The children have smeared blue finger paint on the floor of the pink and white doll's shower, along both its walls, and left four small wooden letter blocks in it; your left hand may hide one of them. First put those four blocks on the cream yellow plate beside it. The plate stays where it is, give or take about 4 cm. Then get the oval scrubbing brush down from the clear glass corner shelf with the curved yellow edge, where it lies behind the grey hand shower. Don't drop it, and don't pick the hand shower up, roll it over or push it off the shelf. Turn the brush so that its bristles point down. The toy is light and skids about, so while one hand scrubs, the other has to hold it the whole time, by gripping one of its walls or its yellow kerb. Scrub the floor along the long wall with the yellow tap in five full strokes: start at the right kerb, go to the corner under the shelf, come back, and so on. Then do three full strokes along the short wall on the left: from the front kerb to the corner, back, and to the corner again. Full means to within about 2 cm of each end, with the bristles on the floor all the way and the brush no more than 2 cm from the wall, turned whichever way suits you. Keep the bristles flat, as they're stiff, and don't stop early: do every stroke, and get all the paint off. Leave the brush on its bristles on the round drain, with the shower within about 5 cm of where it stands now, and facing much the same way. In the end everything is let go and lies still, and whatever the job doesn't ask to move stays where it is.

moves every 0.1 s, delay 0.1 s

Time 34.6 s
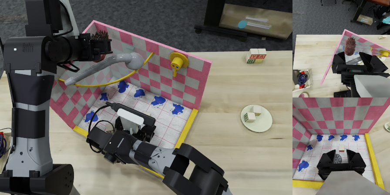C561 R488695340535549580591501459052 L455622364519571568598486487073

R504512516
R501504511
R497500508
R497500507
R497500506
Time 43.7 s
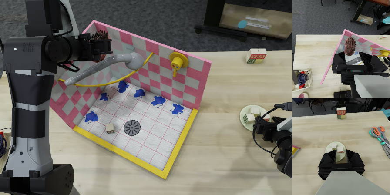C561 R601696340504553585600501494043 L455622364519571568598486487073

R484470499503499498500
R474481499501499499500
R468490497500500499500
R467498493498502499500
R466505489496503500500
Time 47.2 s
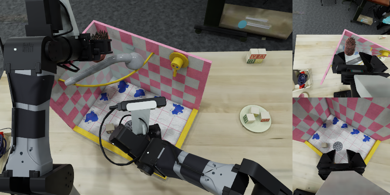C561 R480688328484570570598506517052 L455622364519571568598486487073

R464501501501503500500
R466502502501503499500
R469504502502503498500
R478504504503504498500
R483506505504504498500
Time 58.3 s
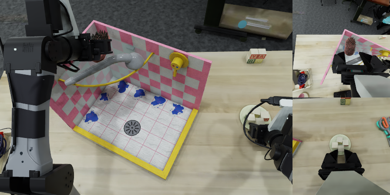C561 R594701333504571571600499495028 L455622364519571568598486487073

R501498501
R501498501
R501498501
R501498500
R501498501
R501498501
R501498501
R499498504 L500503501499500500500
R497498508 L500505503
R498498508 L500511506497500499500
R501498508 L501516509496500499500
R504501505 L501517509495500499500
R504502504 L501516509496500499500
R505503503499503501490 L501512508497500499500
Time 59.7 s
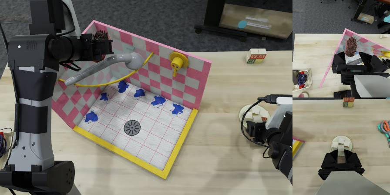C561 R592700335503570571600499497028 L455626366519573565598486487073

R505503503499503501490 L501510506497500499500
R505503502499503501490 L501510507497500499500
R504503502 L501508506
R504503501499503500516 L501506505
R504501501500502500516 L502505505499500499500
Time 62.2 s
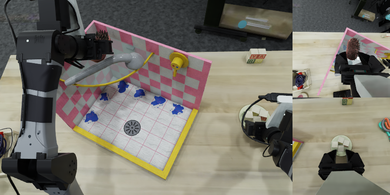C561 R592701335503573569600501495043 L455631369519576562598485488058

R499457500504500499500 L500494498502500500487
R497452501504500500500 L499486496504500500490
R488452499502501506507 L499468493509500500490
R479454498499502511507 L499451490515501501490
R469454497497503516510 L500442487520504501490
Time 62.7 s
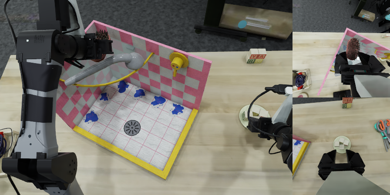C561 R591689332501576565600504494048 L455630369519576562598485488058

R461453498497502520507 L501438484524507502490
R460454498498503521510 L503449480523511504490
R460456498498503522507 L504468481519514505490
R467464498499503518500 L505485485513513505490
R467465498498503518507 L506492488512514506490
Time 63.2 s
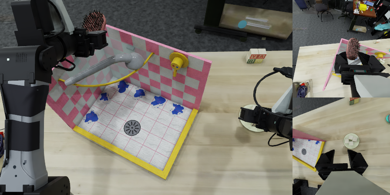C561 R578674330486580558596525489062 L456612367526555579596490476058

R465466495496503519507 L507490488514515506490
R468470497497502518500 L506486486513513505490
R467470497496502519507 L507482483514514506490
R464472494493502520507 L509479484517515506490
R467475495494501518500 L508483485515513505490
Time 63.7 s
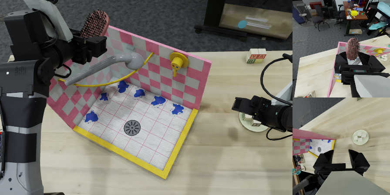C561 R568662328473580554589542482074 L458610366536544582592498460058

R466472496494501519507 L509485484514514505490
R464471494493502520507 L509484484516515506490
R467474495494501518500 L508486484514513506490
R466472494494502519500 L509486483514514506490
R465470492492502520500 L510484483516515506490
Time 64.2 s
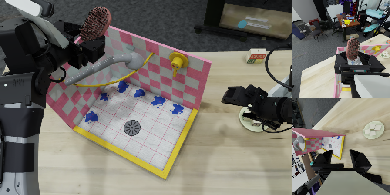C561 R556652327458577549578558476082 L459606364548531582585510448058

R468473493493501518500 L509485484515513505490
R467472493493501519500 L510486482515514505490
R464470491491501520500 L511485482516515506490
R467474491492501518500 L509487482514513505490
R467471491492502519500 L510488481515514505490
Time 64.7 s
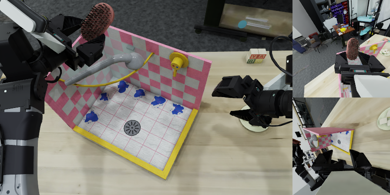C561 R545642326444570544564570469082 L461602362559518579575524438058

R465470490490502521500 L511487481516515506490
R469472490491501519500 L509489481513513505490
R467471489490501520500 L513494478513513505490
R466470489489501520500 L515500476513513505490
R469472490490501518500 L514502477511511504490
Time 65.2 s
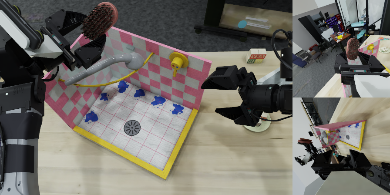C561 R534632324432561541548579462082 L465598359571507570563538432058

R469470490490501519500 L517505473510510504490
R467468489489501520500 L520509469511511504490
R470471488490501518500 L519508471510509503490
R470468486489501519500 L522511469510510503490
R469465484488501520500 L526514467510512503490
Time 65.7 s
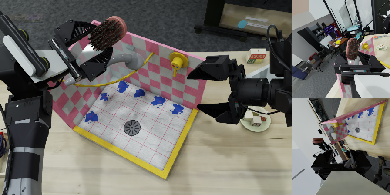C561 R523622324422549538530584454082 L470602352579500561553549431058

R476472482490500516500 L522512472507510503490
R482478481491500513500 L522514471507510503490
R486483484492500511500 L524515469510511503490
R489489486494499508500 L529519464512513503490
R493498487494498505500 L530521463511513503490
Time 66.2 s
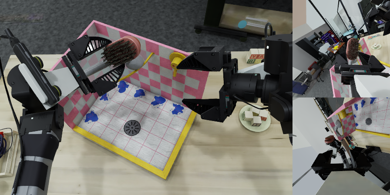C561 R515612323415537538514585449082 L478607342587495549542560432058

R496502489495498503500 L529521464509513503490
R497502489497498502500 L525519467508511502490
R497502490498498502500 L519514473507509502490
R497502490498497502500 L515512477506507502490
R497501491 L513510481506505501490
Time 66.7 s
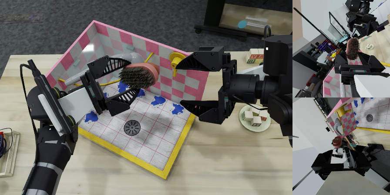C561 R514611321415537537512583445082 L488615331594492533528570434058

R498500494 L512509482506505501490
R499500496 L510508484505504501490
L508507486504503501490
L506506489503502501490
L506504489504501500490
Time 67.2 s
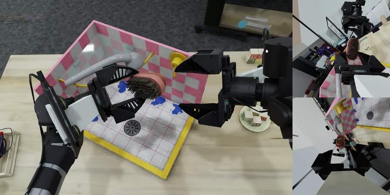C561 R513611320413536535512583445082 L492618326596492525523573436058

L506504489505501500490
L507505488504502500490
L505504490503501500490
L503503492
L502502494
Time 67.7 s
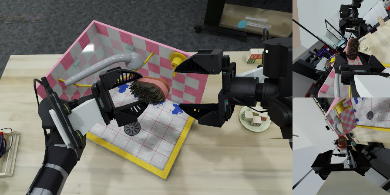C561 R513611320413536535512583445082 L494619324597492522521575437058

L501501494
L501501494
L500500496
hold
hold
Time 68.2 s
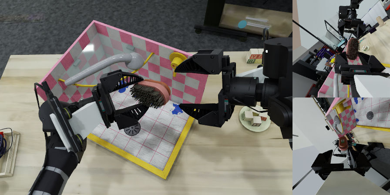C561 R513611320413536535512583445082 L494620322597491521520576438058

hold
L500499502
L500499502
hold
hold
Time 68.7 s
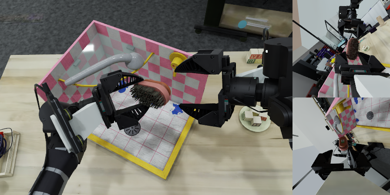C561 R513611320413536535512583445082 L494620322597491522521576439058

hold
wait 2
R495503501501498499500
R490506501502496499500
R480510503504492499500
R476514506505490499500
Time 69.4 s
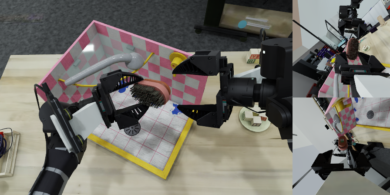C561 R511611319412535533514583446082 L494619322597491522521576439058

R480514507504492499500
R482515506503493499500
R483511505503493499500
R484510505503493499500
R486510506503494499500
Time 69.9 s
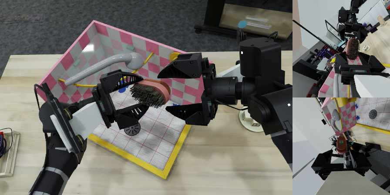C561 R504616320410535525520585452082 L494619322597491522521576439058

R488506505503495500500
R489505504503495500500
R489506504502495500500
R489506505502495500500
R489505505502495500500
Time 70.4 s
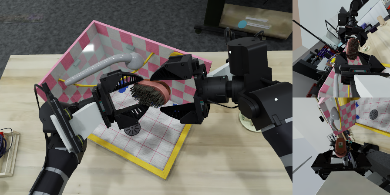C561 R500618320409536521523586455082 L494619322597491522521576439058

R492503504503496501500
R494500504503497501500
R496499503
R496500502
R497500503
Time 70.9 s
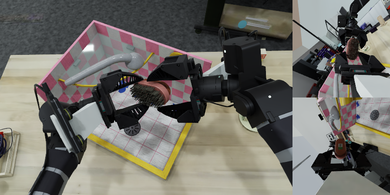C561 R498619321408535519525587457082 L494619322597491522521576439058

R497500503
R497500503
R498498502
R499496501
R499496500
R500496501
R500497501
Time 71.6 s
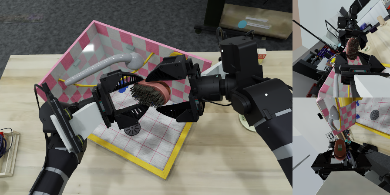C561 R497620321408535518525587457082 L494619322597491522521576439058

R500497501
hold
hold
hold
hold
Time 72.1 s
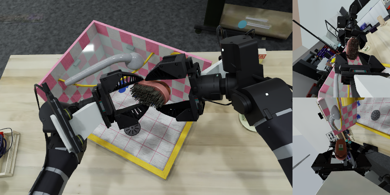C561 R497619321408535518525587458082 L494619322597491522521576439058

R500500500500500500461
R500500500500500500461
R500500500500500500482
R501501500499500500488
R501501500499500500488
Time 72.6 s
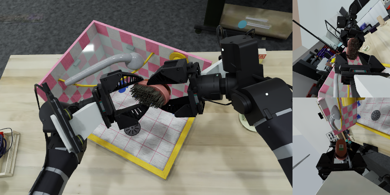C561 R497619322408535518525587458056 L494620322597491522521576439058

R500501500499500500488
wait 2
L499499500500500500524
L500499500500500500524
L500499500500500500516
R501498499
R501497498
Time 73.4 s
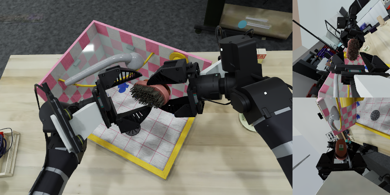C561 R497620322408535518525587457056 L494620322597491522521576439081

R501497498
R504495496
R508493494
R517486488
R526479484504500501490
R528478484508500499490
R526480483512500498490
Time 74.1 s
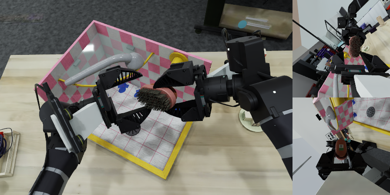C561 R502620318409538516526583451056 L494620322597491522521576439081

R517495492518499494490 L495497500498499502492
R511512500521500490490 L491495499496499504492
R507528507522501485490 L482488498495498506462
R506542512521503481490 L475484498494498509466
R504549514521504479490 L470484502495495508484
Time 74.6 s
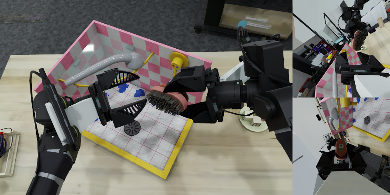C561 R508620317412542523534588468056 L490619324596499527522565427048

R505550515521505478490 L469483506500493508500
R507549515521505477490 L469487512500490506500
R509548515521506477490 L468490519498488504500
R510548516522506477490 L466496526493486503500
R511548516521507477490 L464500530489484502500
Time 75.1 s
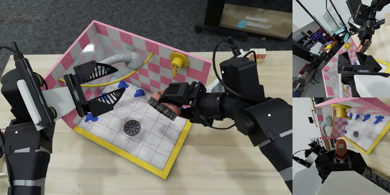C561 R506637322424554537554583489056 L477612329590510542530555422040

R512548516521507476490 L463499531489483502500
R513548517521507476490 L462498530488482502500
R514547517521508476490 L462499530487482501500
R516546517521508476490 L461500530487481501500
R517546516521508476490 L460501530485481500500
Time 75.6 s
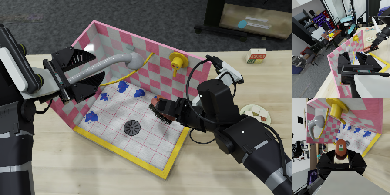C561 R505654327439559553573568507056 L464610339577522559548541422040

R518545516521508476490 L460501530484480499500
R518545516521509476490 L459501531484480499500
R518547516520509475490 L459502531483480499500
R519552516519509474490 L458502531483479498500
R520556515518510473490 L457502531484479498500
